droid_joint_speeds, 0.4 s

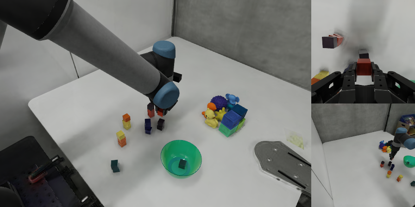R joints -194 -54 102 -138 -90 -29, 625 -20 120, -1 0 -100, 26 -97 0, 24. Camera 183 -406 707, 53 50 -68, 70 -72 1

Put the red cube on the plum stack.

[0.00, 0.05, 0.02, -0.07, 0.00, 0.00, 1.00]
